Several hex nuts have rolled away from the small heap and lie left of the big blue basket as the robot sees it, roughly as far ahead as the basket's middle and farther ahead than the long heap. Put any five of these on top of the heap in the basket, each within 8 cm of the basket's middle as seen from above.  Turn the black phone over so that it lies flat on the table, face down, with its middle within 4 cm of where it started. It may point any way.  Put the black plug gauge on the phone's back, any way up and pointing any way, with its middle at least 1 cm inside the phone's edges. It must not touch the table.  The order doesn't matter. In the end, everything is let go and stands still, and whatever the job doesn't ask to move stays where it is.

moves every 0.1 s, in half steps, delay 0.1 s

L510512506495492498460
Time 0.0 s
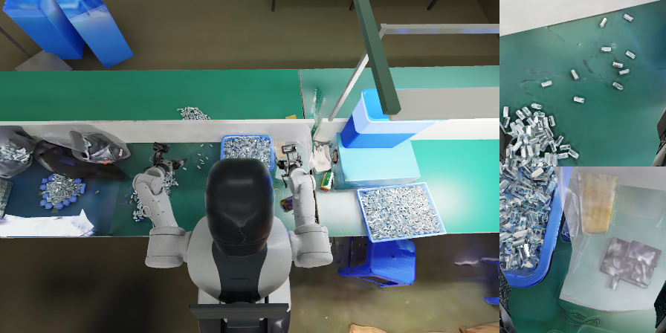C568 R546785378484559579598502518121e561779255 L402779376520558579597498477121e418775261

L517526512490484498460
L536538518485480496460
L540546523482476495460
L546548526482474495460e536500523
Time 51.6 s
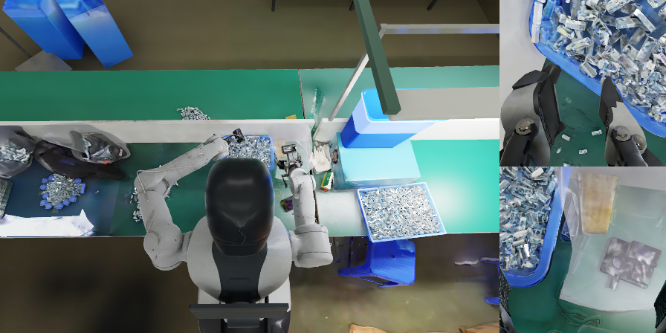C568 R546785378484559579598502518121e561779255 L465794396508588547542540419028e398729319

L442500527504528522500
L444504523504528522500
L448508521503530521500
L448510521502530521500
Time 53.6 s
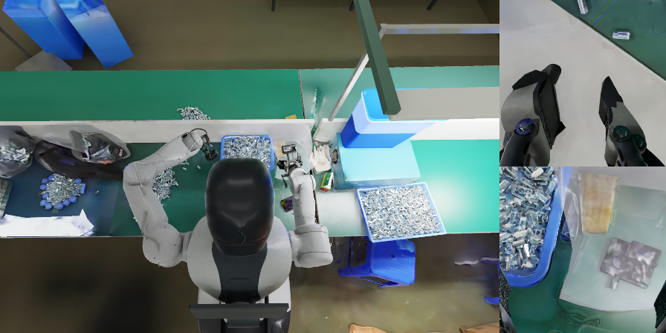C568 R546785378484559579598502518121e561779255 L430808410509587548416533456028e392712321

L480524505501534515500
L482526504499534516500
L485524505500534518500
L485526505502534517500
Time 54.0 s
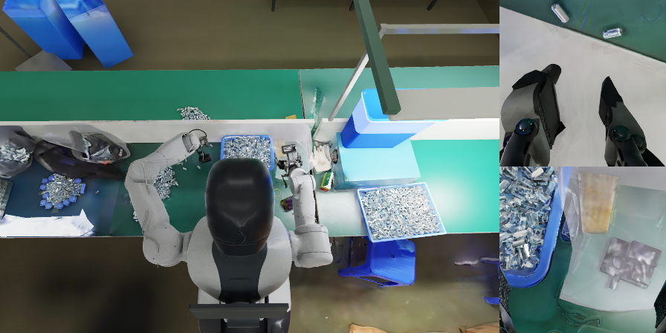C568 R546785378484559579598502518121e561779255 L427813412512588546405523480028e395711323

L486528503501534515500
L483530502499534516500
L487530502499532516500
L491520500501520511500
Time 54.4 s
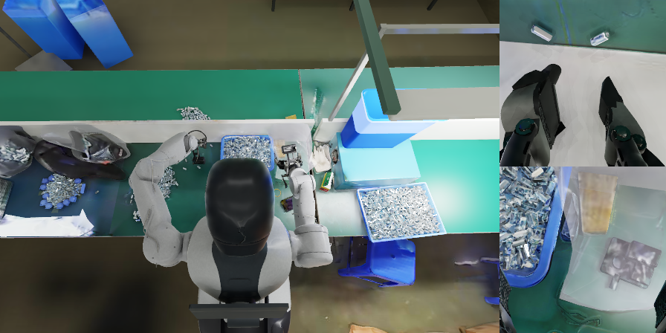C568 R546785378484559579598502518121e561779255 L424818413514589544401513506028e399713324

L493518499500516509500
L494516501500518509500
L494518501500518509500
L493516499499516507500
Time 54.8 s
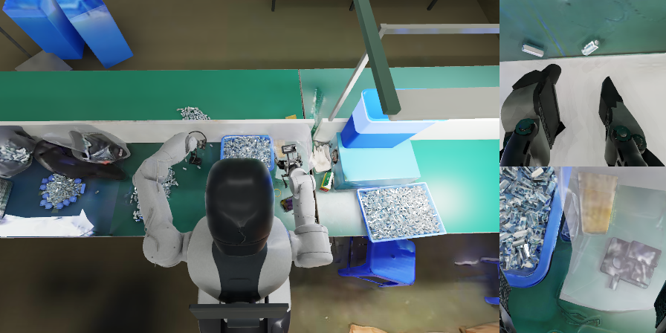C568 R546785378484559579598502518121e561779255 L423821414514589543402506520028e402715325

L493516499499514507500
L494516501499516507500
L496514500499514507500
L496508500500506504500
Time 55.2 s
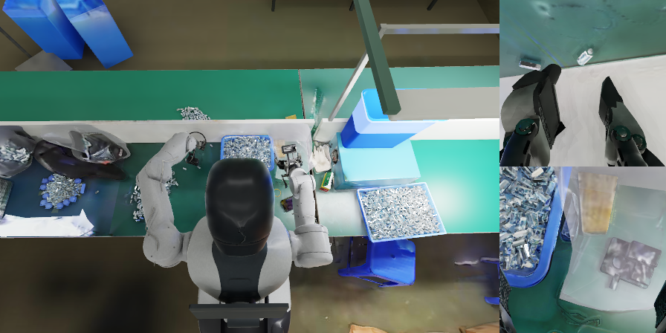C568 R546785378484559579598502518121e561779255 L422823414515590541405501531028e404717326

L499504498
hold
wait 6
L503510505
L504520509
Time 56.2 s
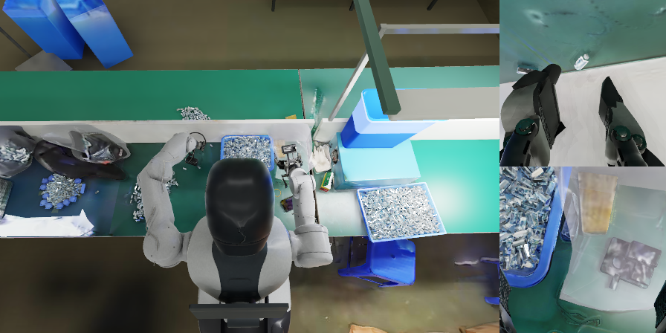C568 R546785378484559579598502518121e561779255 L421824414514590541406500533028e405718326

L504522509
L504516507
L502512504
L502514499
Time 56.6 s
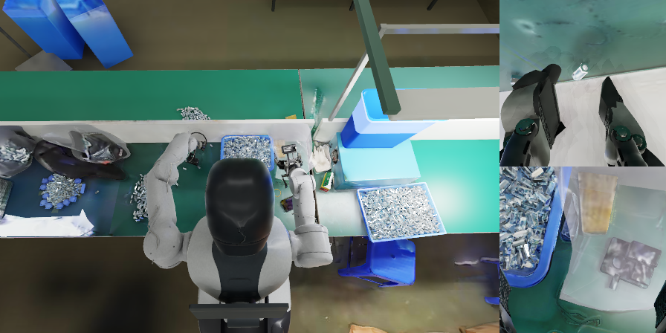C568 R546785378484559579598502518121e561779255 L422828416514590541406500533028e409723326

L502514499
L502512499
L502512499
L502506499
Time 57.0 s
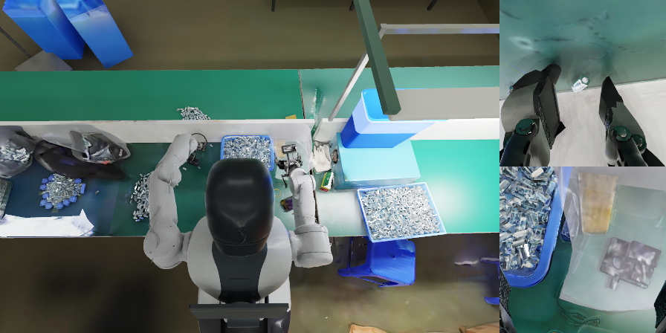C568 R546785378484559579598502518121e561779255 L422830416514590541406500533028e411726325

hold
L503502496
L503502496
L503504496
L501502497
L501502497
L503504496
L501504497
L501502497
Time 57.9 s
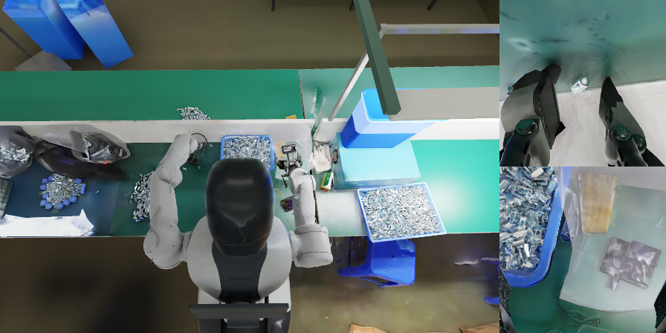C568 R546785378484559579598502518121e561779255 L422831416514590541406500533028e412727325

L503502496
L503504496
L503504496
L503502496499498498472
L502502495499498498472
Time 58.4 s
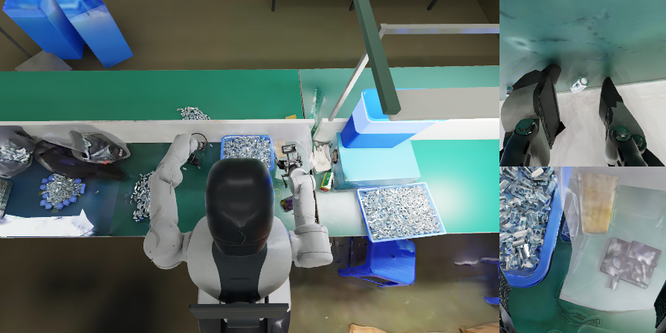C568 R546785378484559579598502518121e561779255 L422831416514590541406500533022e412727325

L498502496498500501484
L498504496498500501495
L498504496500500500495
L498502496500500500495
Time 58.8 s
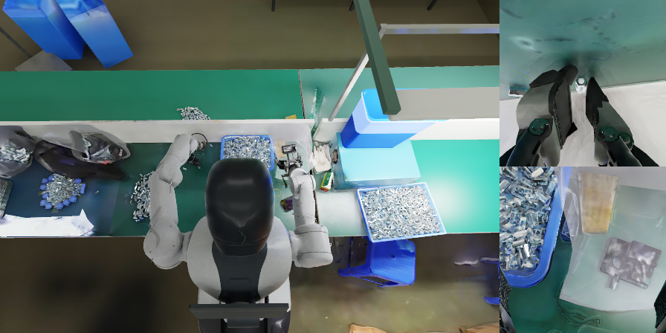C568 R546785378484559579598502518121e561779255 L422831416514590541406500533006e412727325

L498502496
L499504498
L499504498
L498502496
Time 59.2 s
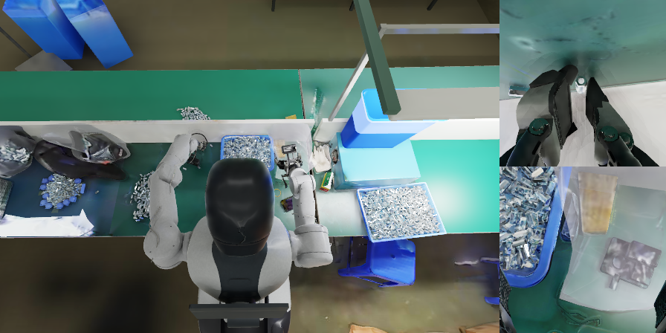C568 R546785378484559579598502518121e561779255 L422831416515590541406500533006e412727325

L500502496
L500504496
L498504496
L498502496
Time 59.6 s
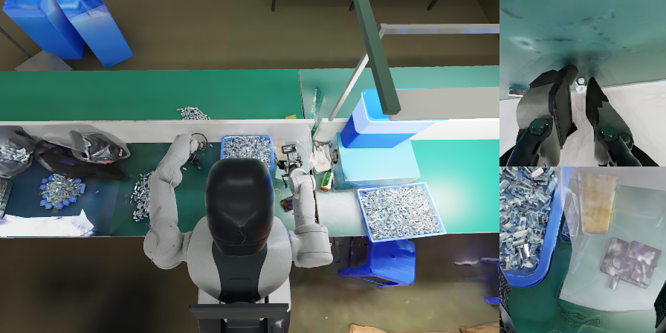C568 R546785378484559579598502518121e561779255 L422831416514590541406500533006e412726325

L498504496
L500504496
L498502496
L498502496
L500504496
L498482496
L500462496
L503422501502498499495
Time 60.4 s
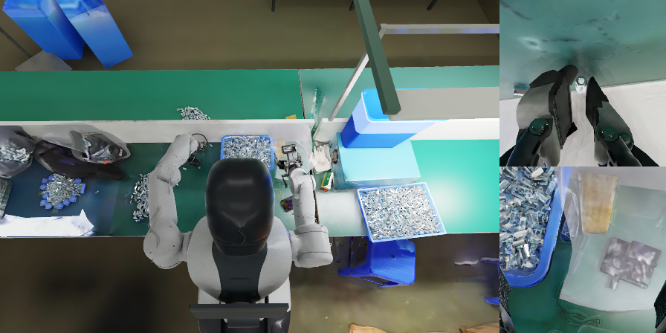C568 R546785378484559579598502518121e561779255 L423829415514590540406500533006e409723326

L505396502504496498495
L513380500505496497495
L518378496505496497495
L545392482507496496495
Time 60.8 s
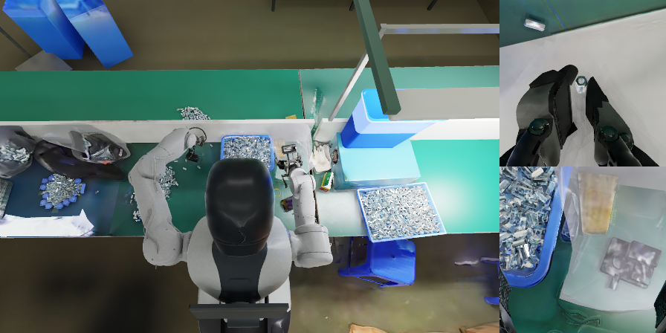C568 R546785378484559579598502518121e561779255 L424809415513589543405500530006e400706325

L569408473507496496495
L582444466504500496495
L573468473505498497495e496486496
L568484471505496497495e497498499
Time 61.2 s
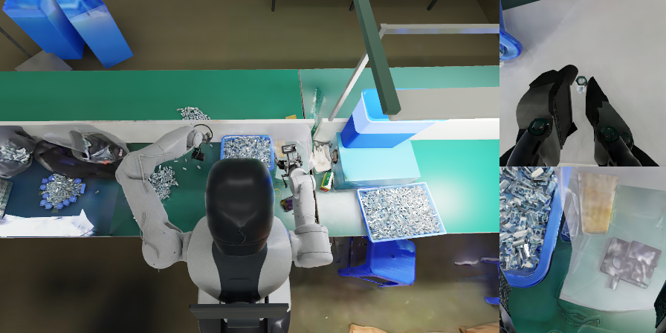C568 R546785378484559579598502518121e561779255 L436794410512587548404499527006e396694323

L552488479
L549496478
L560498477504498498495
L576498469
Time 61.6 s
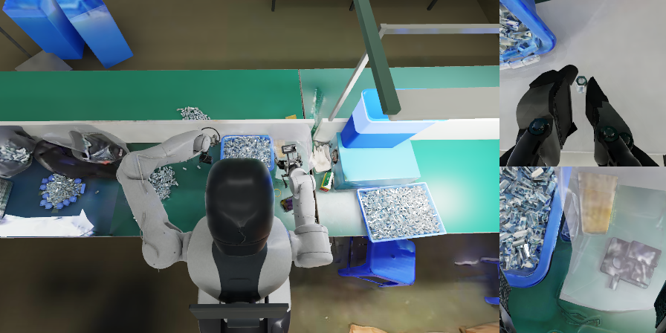C568 R546785378484559579598502518121e561779255 L446792406512585551403499524006e397694323

L554502473501500497495
L552502479
L561504474502496499495
L575504467503498496495
